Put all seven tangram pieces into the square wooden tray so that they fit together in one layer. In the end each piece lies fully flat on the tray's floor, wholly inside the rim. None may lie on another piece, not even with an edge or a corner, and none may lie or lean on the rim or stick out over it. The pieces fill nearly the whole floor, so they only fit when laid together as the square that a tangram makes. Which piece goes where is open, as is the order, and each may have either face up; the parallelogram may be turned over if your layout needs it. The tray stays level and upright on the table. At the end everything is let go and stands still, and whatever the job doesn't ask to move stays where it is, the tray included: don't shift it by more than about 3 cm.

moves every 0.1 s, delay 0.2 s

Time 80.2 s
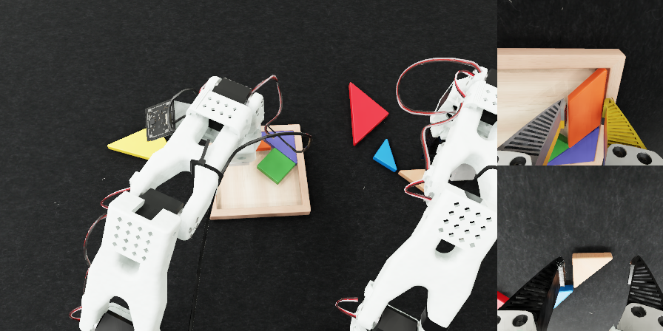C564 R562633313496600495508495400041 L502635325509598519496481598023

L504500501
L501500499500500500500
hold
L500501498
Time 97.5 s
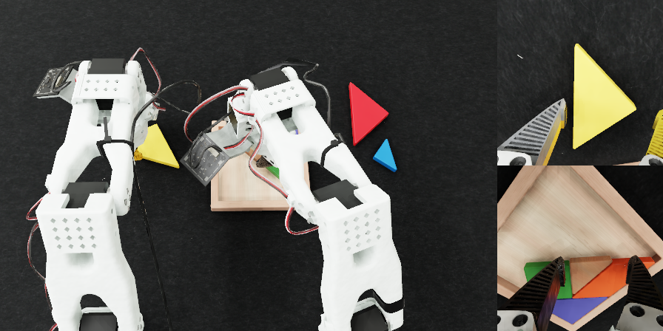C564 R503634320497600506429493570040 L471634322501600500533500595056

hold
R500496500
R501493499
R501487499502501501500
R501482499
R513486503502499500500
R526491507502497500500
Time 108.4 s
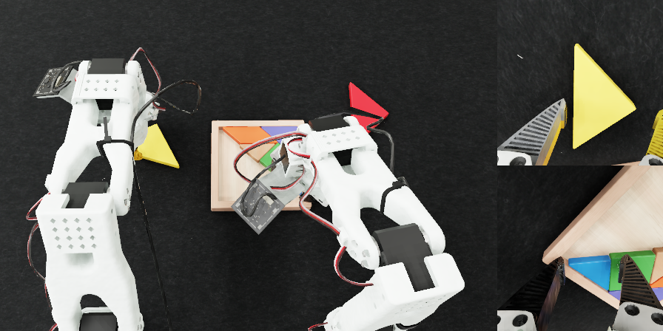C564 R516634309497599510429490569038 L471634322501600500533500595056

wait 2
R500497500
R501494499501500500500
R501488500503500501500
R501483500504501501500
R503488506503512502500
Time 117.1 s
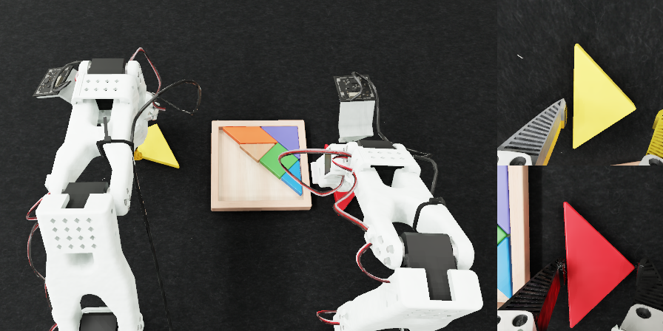C564 R535636316502596528600495509048 L471634322501600500533499595056

R499493499
R499488499502499500500
R499483499503499500500
R499490499492500500500
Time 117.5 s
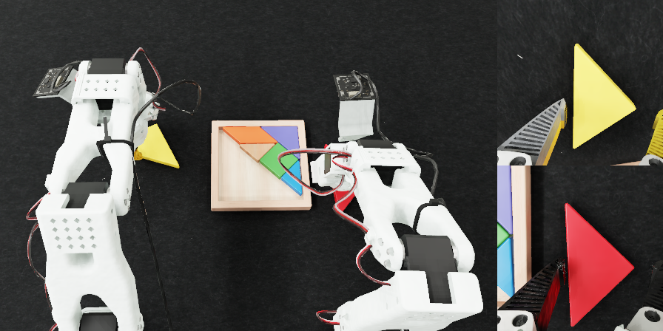C564 R535635316502595530599495509056 L471634322501600500533499595056

R499499499480500500500
R498504501479499500500
R498506500481498500500
R499503500490499500500
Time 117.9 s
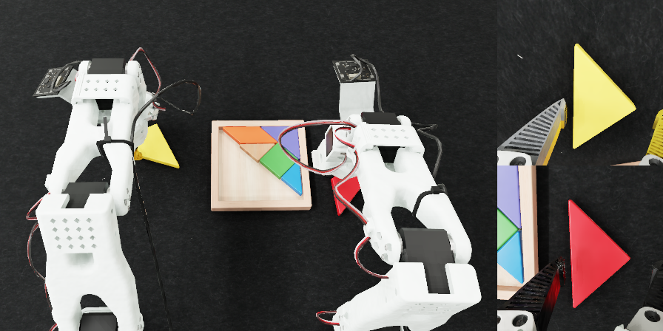C564 R534632315501599514599497510056 L471634322501600500533499595056

R501500500
hold
hold
hold
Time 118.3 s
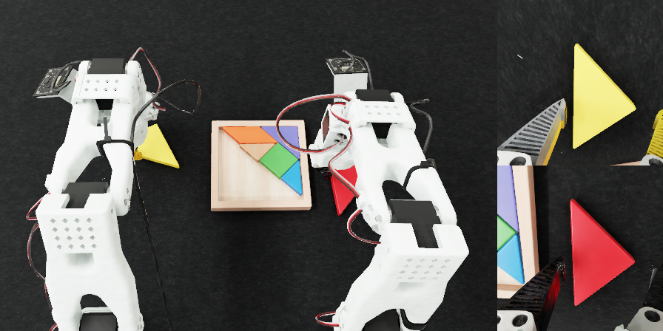C564 R534634315501600502599499512056 L471634322501600500533499595056

hold
R500503500499501500505
R499507500499501500505
R502509501499503500500
R504509501499504500500
R503505500
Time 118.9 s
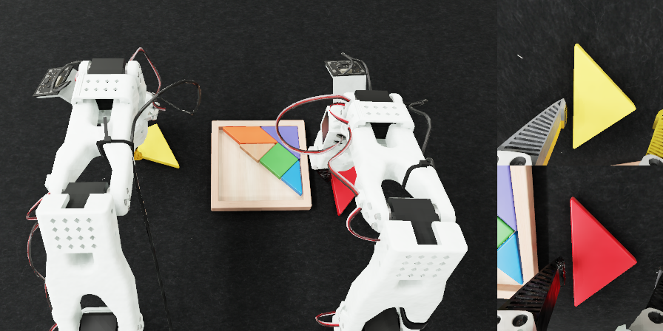C564 R534635315501600500599499512059 L471634322501600500533499595056

R500501502501501500500
R501500502
R501499502
R501500502
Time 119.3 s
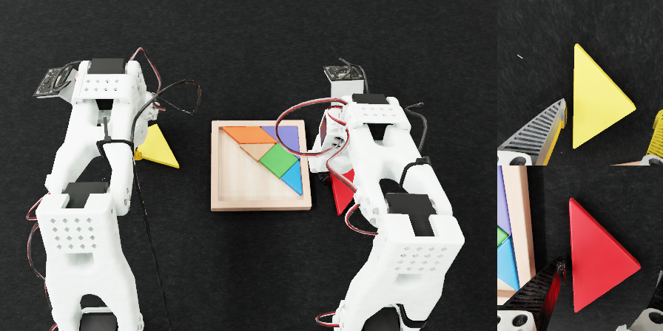C564 R534637315501600498599499512060 L471634322501600500533499595056

R501500502
R501500502
R501500502
R501500502
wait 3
R500500500500500500495
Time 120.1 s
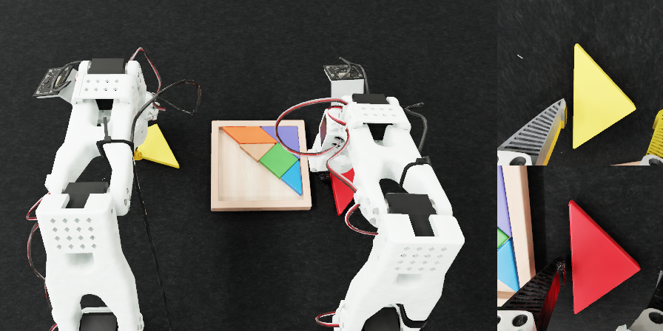C564 R534637315501600499599499512060 L471634322501600500533499595056

R500500500500500500495
R500500500500500500495
R500500500500500500495
R500500500500500500495
R500500500500500500495
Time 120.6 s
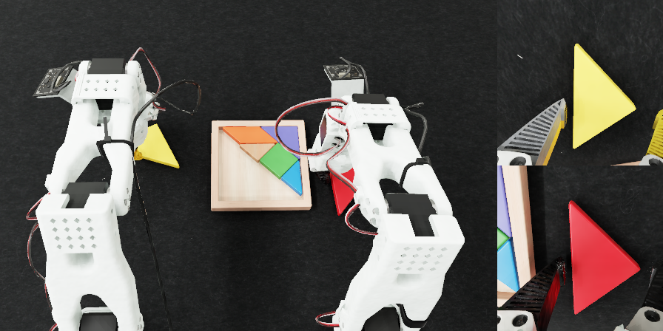C564 R534637315501600499599499511055 L471634322501600500533499595056

R500500500500500500495
R500500500500500500495
R500500500500500500495
R500500500500500500495
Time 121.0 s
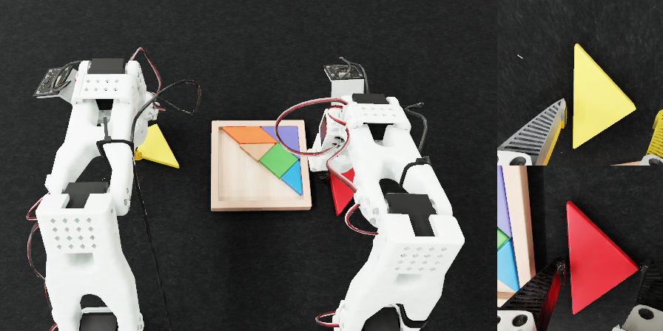C564 R534637315501600499599499511048 L471634322501600500533499595056

R500500500500500500495
R500500500500500500495
R500495500501500500508
R500491499
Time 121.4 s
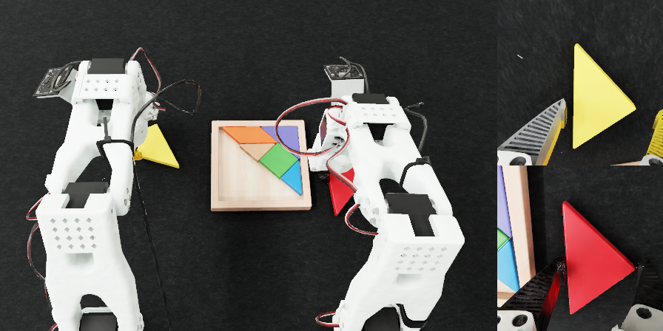C564 R534637315501600499599499511047 L471634322501600500533499595056

R500487499502500500500
R500483498502500500500
R500489499
R500497500
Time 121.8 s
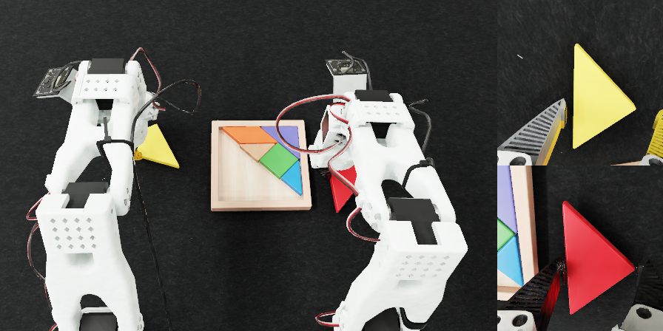C564 R534634315501600502599499511047 L471634322501600500533499595056

hold
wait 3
R493495499500489500500
R486491500500478499500
R478494500500466499500
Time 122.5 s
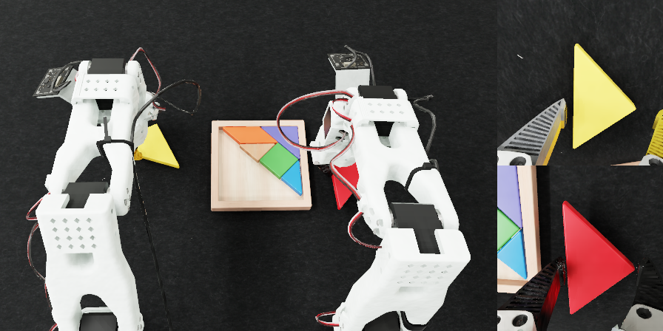C564 R534632315501600502599499513047 L471634322501600500533499595056

R472498499499458499500
R471500496499456498500
R472500495499457499500
R471500494499456499500
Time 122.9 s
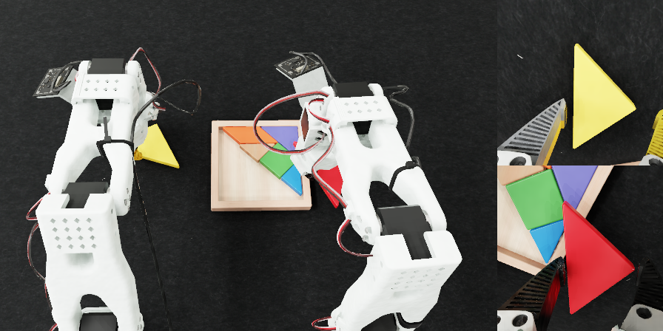C564 R525630315501600502583498556047 L471634322501600500533499595056

R472501491499456499500
R474501490500459499500
R476500490502462500500
R480507491500469499500
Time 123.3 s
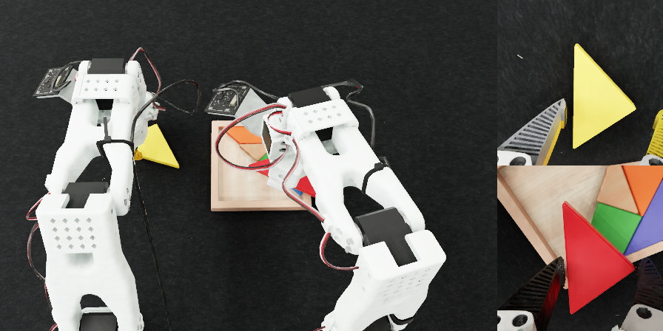C564 R514630313501600502535498593047 L471634322501600500533499595056

R484513492498477499500
R491510495498488499500
R497504498499496499500
hold
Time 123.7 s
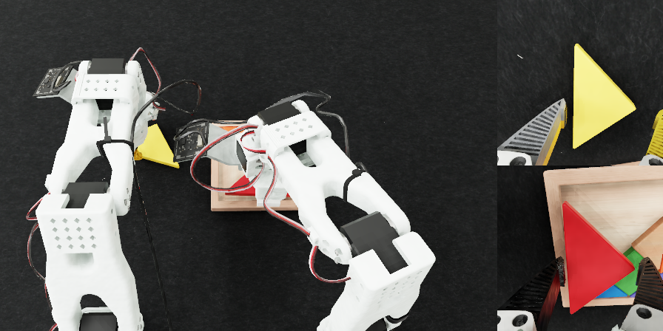C564 R507632310500600503500497600047 L471634322501600500533499595056

hold
R499501499
R499501499
hold
R498502499
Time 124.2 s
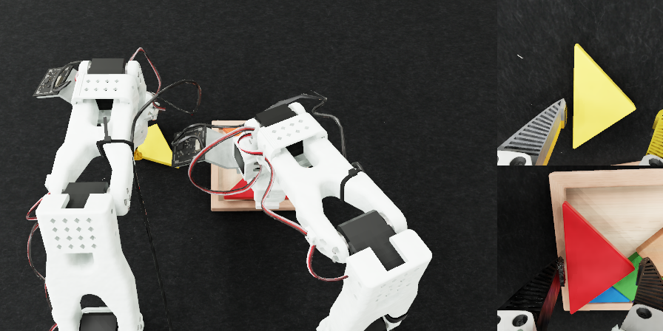C564 R507633309501600502498498600047 L471634322501600500533499595056

R497504499499498500500
R498503499
R500501499500500500500
hold
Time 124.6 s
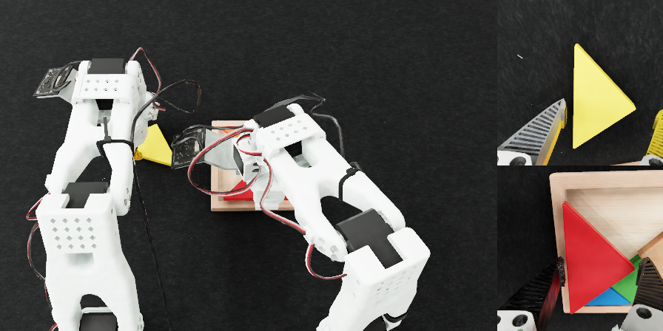C564 R507633309501600501498499600047 L471634322501600500533499595056

hold
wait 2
R500500500500500500514
R500500500500500500513
R500500500500500500510
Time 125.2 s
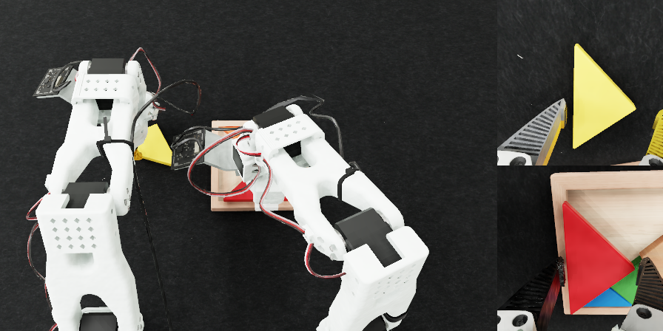C564 R507634309501600501497499600050 L471634322501600500533499595056

hold
R501500502501500500500
R502500503501502501500
R502500504
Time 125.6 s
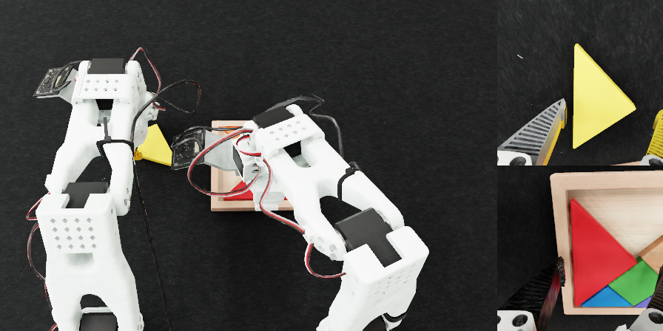C564 R507634309501600501497499600060 L471634322501600500533499595056

R501501503501501500500
R501500502
hold
R500493499501500501500
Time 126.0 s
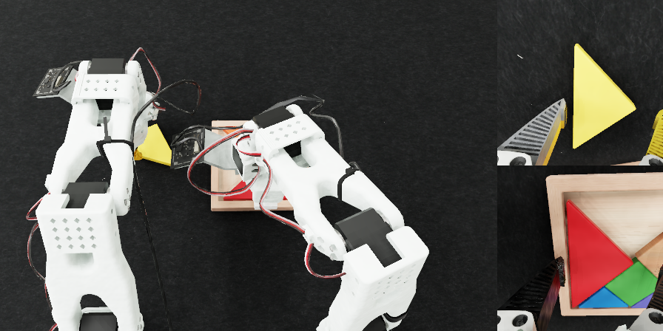C564 R506634310500600503497497600060 L471634322501600500533499595056

R499486497502499501500
R499490498
R501498499
R502501499
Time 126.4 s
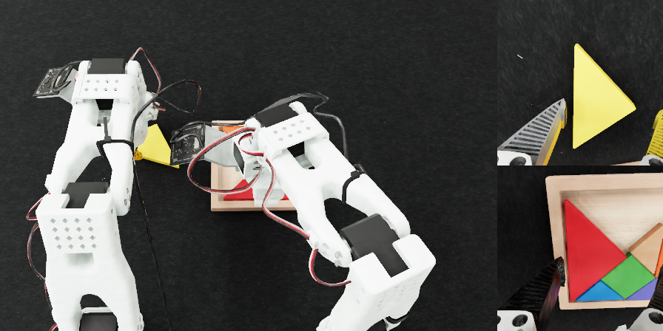C564 R506630310499600506498494600060 L471634322501600500533499595056

R502500499
R501500498
hold
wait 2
R516492503499508500500 L501499501501499500500
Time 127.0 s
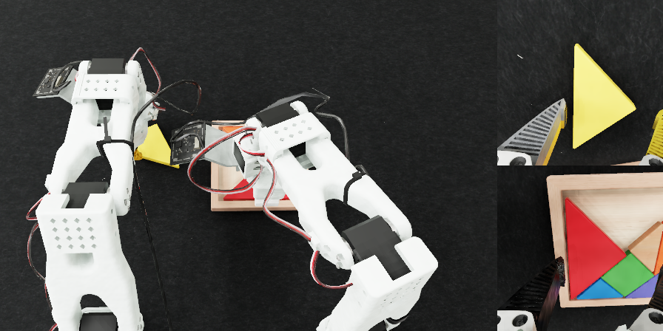C564 R506630310499600506498494600060 L471634322501600500533499595056

R531484507499516500500 L502499501
R550475507501527501500
R561470504502532501500 L500500500
R551484503500527500500
R535501503499519500500
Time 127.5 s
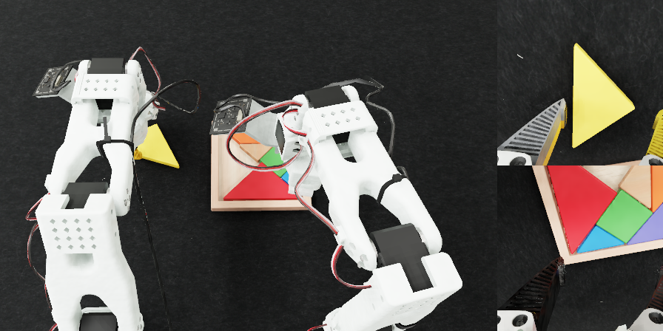C564 R521624311500600503522497597060 L471634322501600500533499595056

R516505501498509500500
R505501500
hold
hold
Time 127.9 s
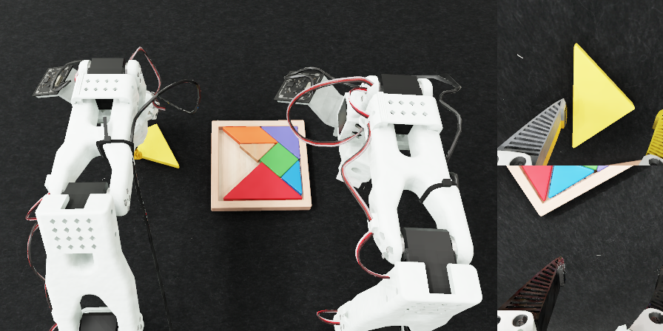C564 R532623312501600501543499590060 L471634322501600501533499595056

hold
hold
hold
hold
hold
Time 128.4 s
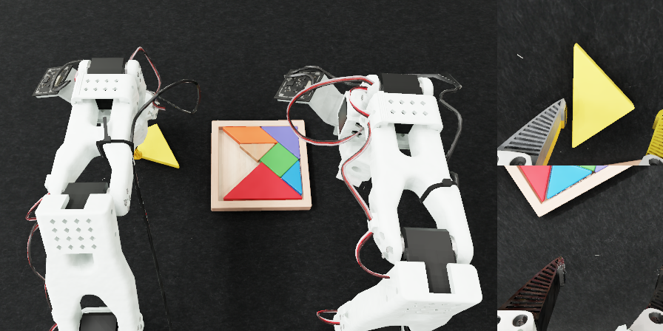C564 R532622312501600502543498590060 L471634322501600501532499595056

hold
L500504499499500500500
L500508499498500500500
L500511499
L500513500497499500500
L500508499
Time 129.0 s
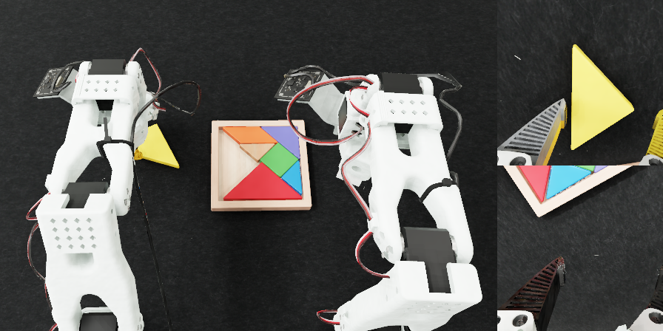C564 R532622312501600502543498590060 L471635323501600501532499595056

L500502499499501500500
L500500501
hold
hold
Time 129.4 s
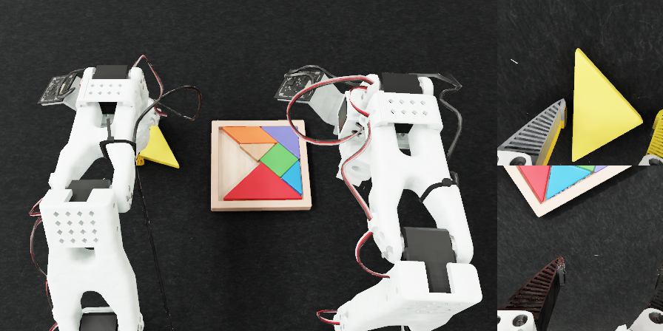C564 R532622312501600502543498590060 L471638322501600498531502595056

hold
L500500501500500500495
L500500501500500500495
L500500500500500500495
L500500500500500500495
L500500500500501500495
L500500500500501500495
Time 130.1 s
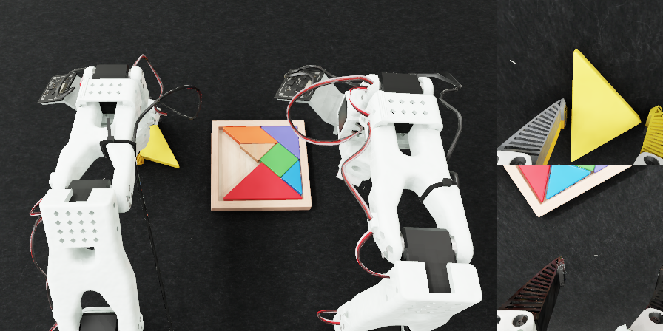C564 R532622312501600502543498590060 L471638322501600498531501595051

L500500500500500500495
L500501499500500500495
L500501499500500500495
L500501499499500500495
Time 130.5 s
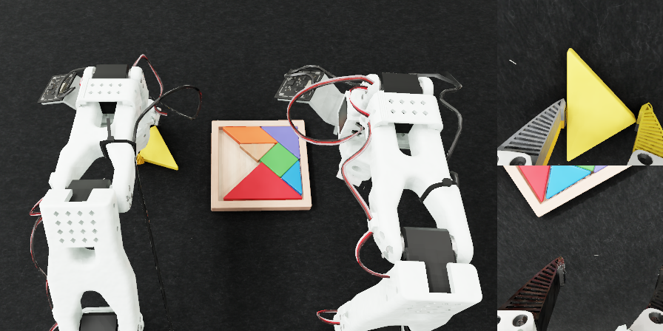C564 R532622312501600502543498590060 L471638323501600499531501595046

L500501499499500500495
L500496498499500500508
L500491497
L500487498501500500500
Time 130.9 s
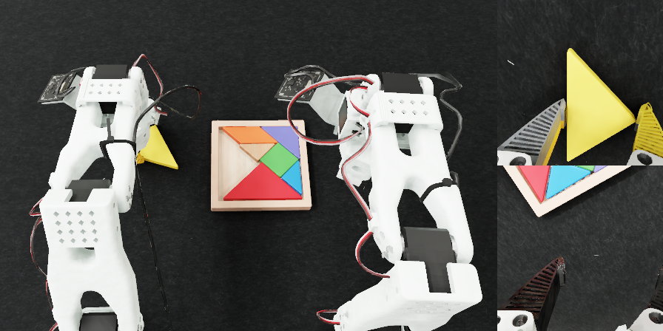C564 R532622312501600502543498590060 L471638323501600499531500595046

L500483499503500500500
L500490499
L500498498
L500501498
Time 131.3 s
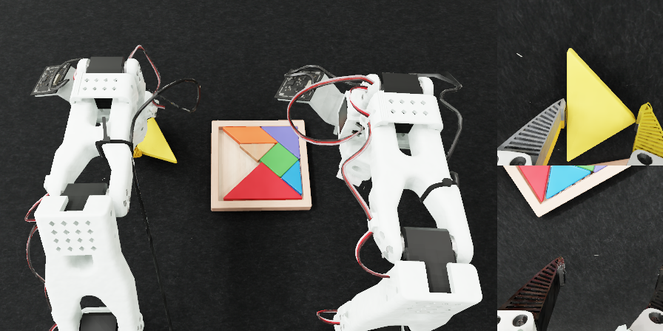C564 R532622312501600502543498590060 L471633323501600503531497595046

L500501498
L500501498
L500501498
hold
L500500498
hold
L508497499499511500500
L516494500500522500500
L527495499500535500500
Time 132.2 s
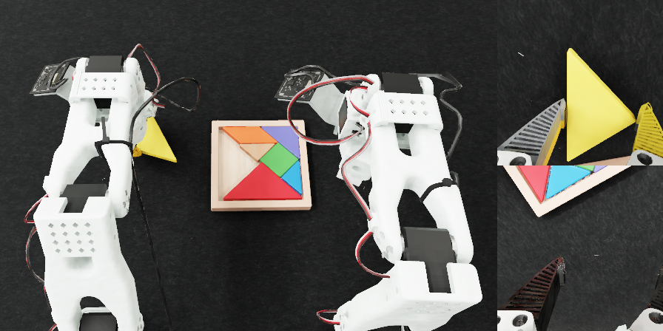C564 R532622312501600502543498590060 L472633322501600501535498594046

L534498498500543500500
L536500494499546500500
L534500492499546500500
L532499492501542500500
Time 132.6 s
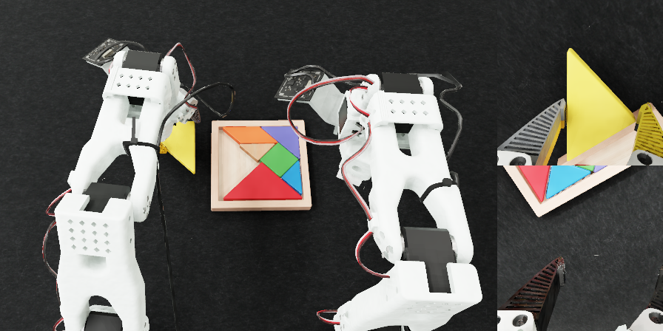C564 R532622312501600502543498590060 L482631322501600501576498565046

L529499491502539500500
L522506491500531500500
L516513491497524501500
L508509495498512501500
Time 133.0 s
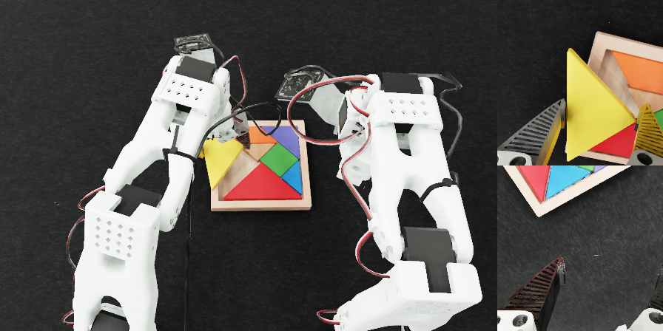C564 R532622312501600502543498590060 L496631319501600501600499508046

L502502499499502500500
L499499502
hold
hold
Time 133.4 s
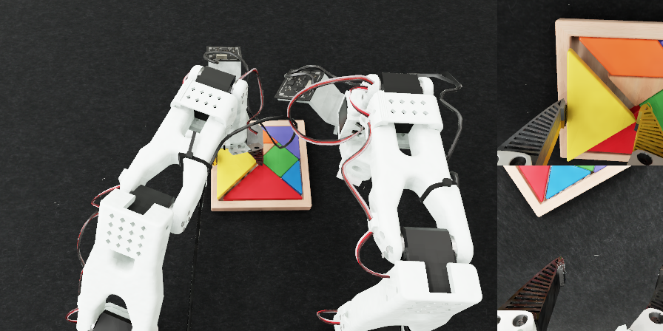C564 R532622312501600502543498590060 L498634317500600498600500498046

hold
L499501501
L496503502500498500500
L497502501
L499500500
hold
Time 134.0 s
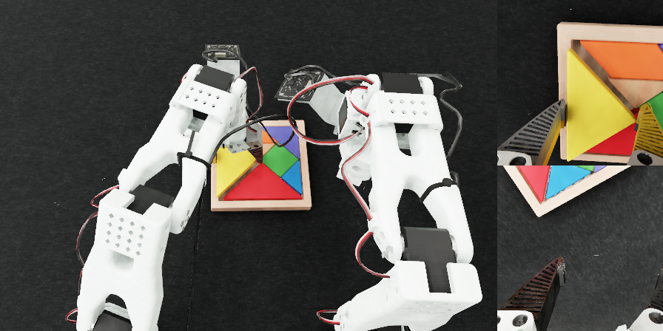C564 R532622312501600502543498590060 L498634318500600499600500499046

hold
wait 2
L500500500500500500514
L500500501500500500513
L500500500500500500510
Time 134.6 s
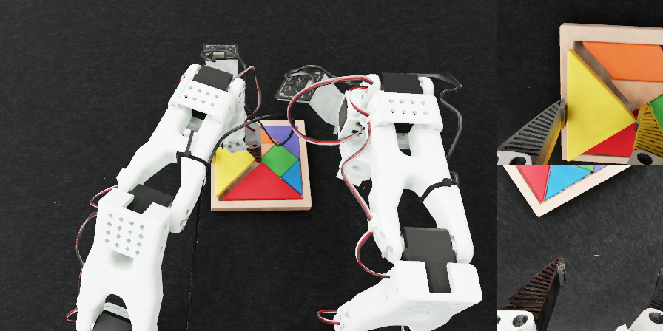C564 R532622312501600502543498590060 L497634318500600499600500499047

hold
L502500500501501500500
L504500500
L505500500501502500500
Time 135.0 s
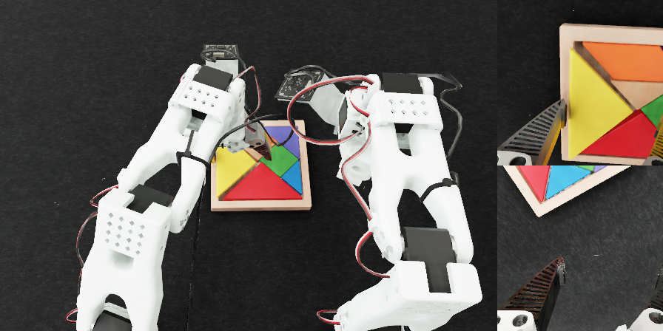C564 R532622312501600502543498590060 L498634318500600499600500499058

L505500500501502499500
L503500500
L502500501
L499494500501500499500
L497487500502499499500
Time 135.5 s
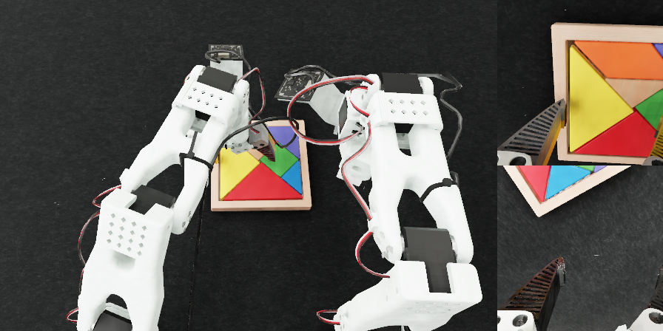C564 R532622312501600502543498590060 L499634318500600500600500497058

L498490500
L500498498
hold
hold
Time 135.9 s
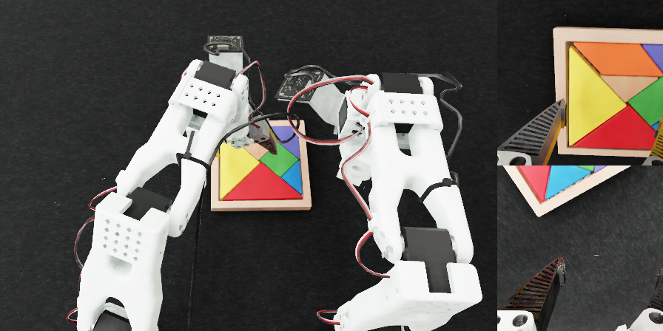C564 R532622312501600502543498590060 L499631319502600504600498497058

hold
hold
hold
hold
R501500495501509500500 L488493494501503500500
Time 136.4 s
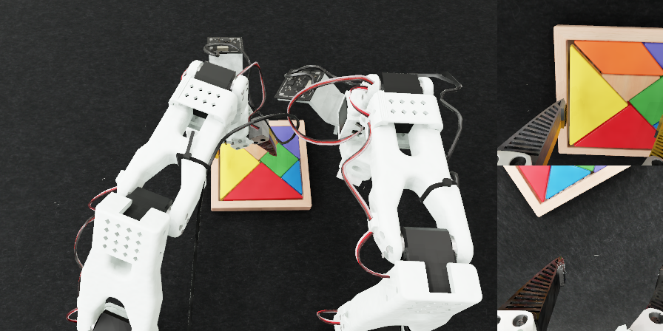C564 R532622312501600502543498590060 L499631318502600503600498497058

R501499492502518500500 L476486487503506500500
R501498487504529501500 L463478476506510499500
R502498484505536502500 L457474466507512500500
R501497483507535502500 L467489479503508501500
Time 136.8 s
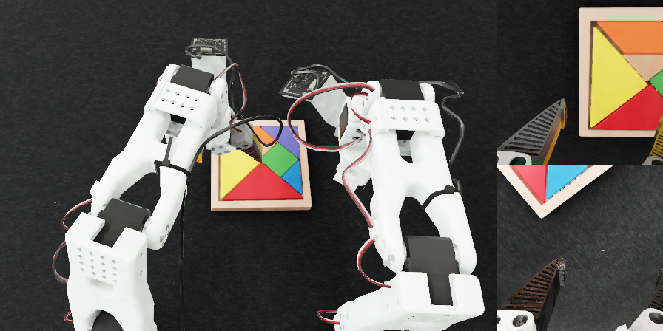C564 R533622310501600503559497580060 L492627314502600505600499492058

R501495484508533503500 L480506494497505502500
R500501490503525502500 L492507500497504501500
R500508496498518502500 L499502501
R500506499497509501500
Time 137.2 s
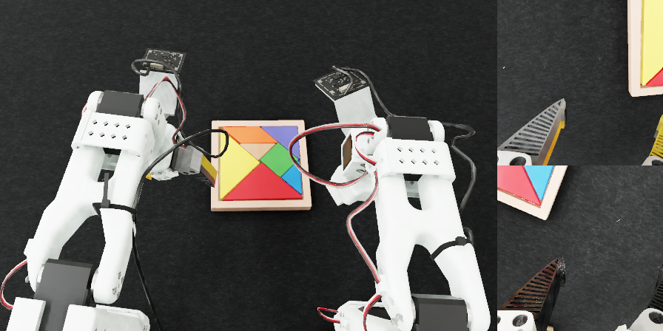C564 R534621304502599510590494542060 L481623307501600508598500482058

R500502499
hold
hold
hold
